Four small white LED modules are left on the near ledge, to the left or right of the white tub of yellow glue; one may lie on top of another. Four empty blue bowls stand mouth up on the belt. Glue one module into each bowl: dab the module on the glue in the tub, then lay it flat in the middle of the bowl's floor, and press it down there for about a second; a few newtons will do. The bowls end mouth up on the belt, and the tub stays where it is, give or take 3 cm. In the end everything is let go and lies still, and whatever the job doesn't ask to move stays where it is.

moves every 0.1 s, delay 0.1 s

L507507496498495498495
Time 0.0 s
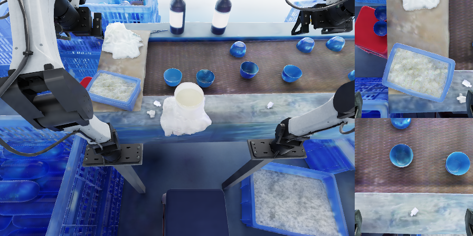C560 R606595383496587549600501507098 L430598375499589546600498505098

L515514493496489496495
L529527485492479492487
L538535479489469489489
L544541474488459488483
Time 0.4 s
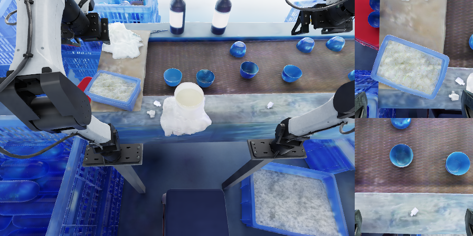C560 R606595383496587549600501507098 L439606372501592539599493516084

L545545472487451489488
L544548471487446491482
L543549472488442493488
L540552474488440495482
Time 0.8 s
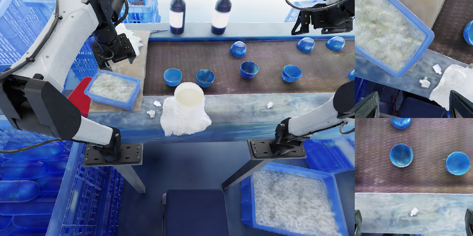C560 R606595383496587549600501507098 L458621362498597523584489553061

L539556476488439497488
L533562479489442500485
L529564481490446502490
L520566486495460502495
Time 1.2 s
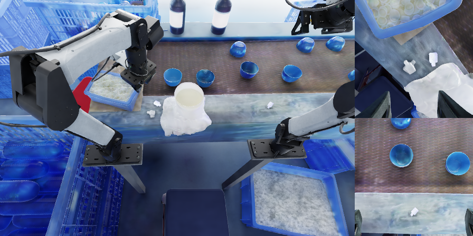C560 R606595383496587549600501507098 L470638356493599509554496584043

L516567490498474501500
L509554494500485500500
L506541498501491499500
L504522501501494499500
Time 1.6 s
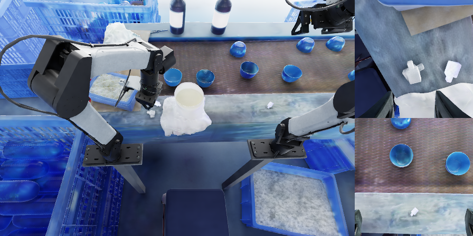C560 R606595383496587549600501507098 L474658352490599503532501595040

L501511499500497500500
L499505496
L496504492497499502500
L494504490495499503500
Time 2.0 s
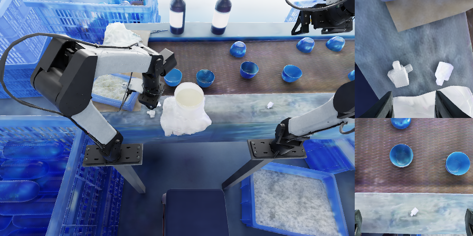C560 R606595383496587549600501507098 L477661355493599507529495596040

L493504489495499503500
L493504489495500503500
L494503490496500503500
L495502492497500503500
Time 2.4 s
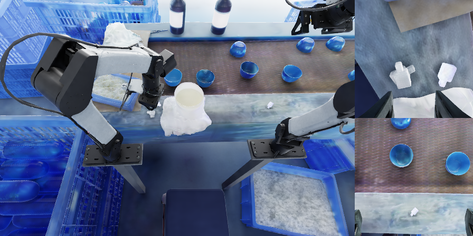C560 R606595383496587549600501507098 L476662353492600505528498596040

L497501495
L498500498
hold
hold
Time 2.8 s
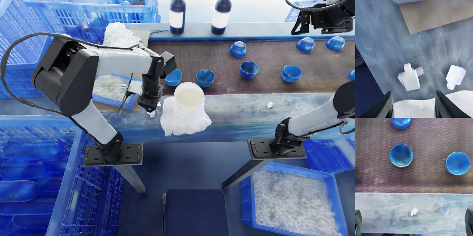C560 R606595383496587549600501507098 L475662352490599503528500596040

hold
hold
L505508505503500498500
L509517508505499496500
L508521506504499496500
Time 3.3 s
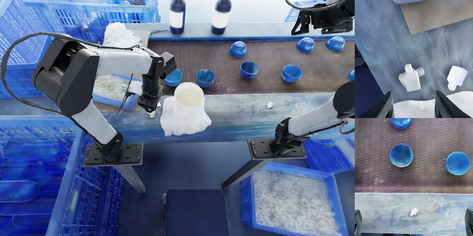C560 R606595383496587549600501507098 L475664352490599503528500596040

L507519505503499497500
L504514503502500498500
L502512500500500500500
L501508500
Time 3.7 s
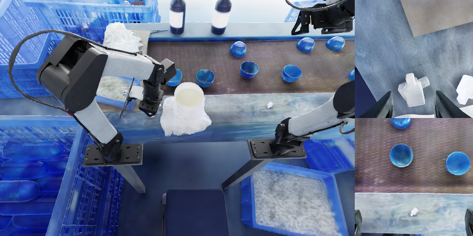C560 R606595383496587549600501507098 L475669351490599503527500596040

L502505502
L503502503
L503501504
L503500503
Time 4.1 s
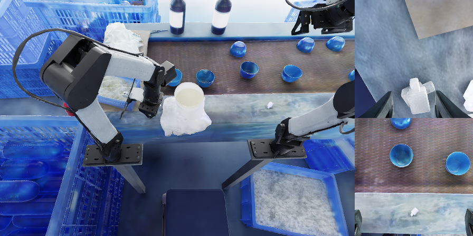C560 R606595383496587549600501507098 L475671350489599501527502596040

L503500503
L503500502
L502500502
hold
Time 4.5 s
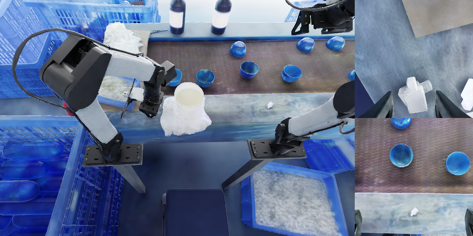C560 R606595383496587549600501507098 L475671351490599502527501596040

hold
hold
hold
L500500500500500500495
L500500500500500500495
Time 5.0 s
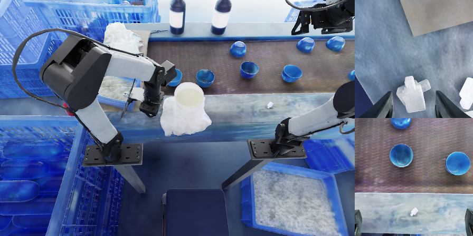C560 R606595383496587549600501507098 L475671351490599503527500596039

L500500500500500500490
L500500500500500500490
L500500500500500500490
L500500500500500500490
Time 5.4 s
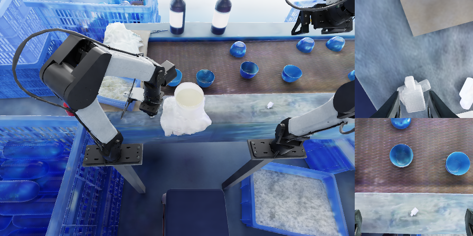C560 R606595383496587549600501507098 L475671351490599503527500596026

L500500500500500500490
L500500500500500500490
L500500500500500500492
L500500500500500500492
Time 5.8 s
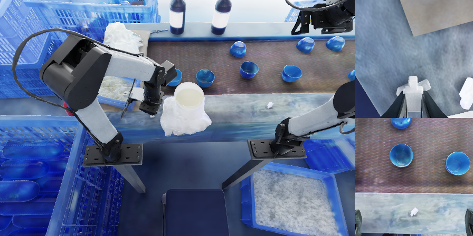C560 R606595383496587549600501507098 L475671351490599503527500596016

L500500500500500500495
L500500500500500500495
L500488500500502500505
L500476500500505499500
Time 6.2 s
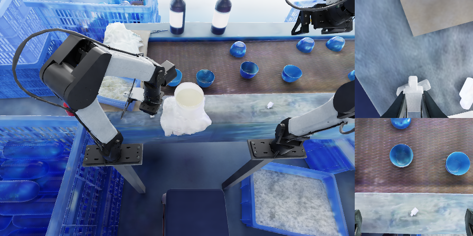C560 R606595383496587549600501507098 L475671351490599503527500596016

L500450500500509499500
L502428502501513499500
L509414501500517500500
L513413496497521502500
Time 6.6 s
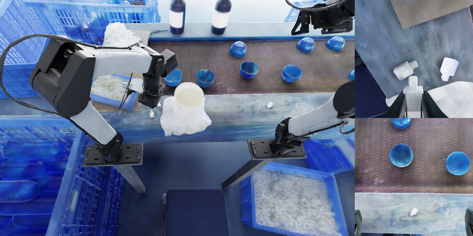C560 R606595383496587549600501507098 L478656354493600507534496594016

L529428494495524505500
L543444494494526506500
L559474497493525508500
L567495501495522507500
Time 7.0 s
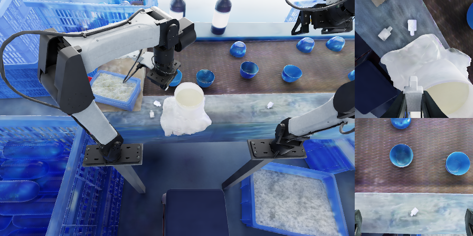C560 R606595383496587549600501507098 L496631356496599510558494581016

L559524503496517506500
L549544504498513504500
L527552505500508501500
L515553506501504499500
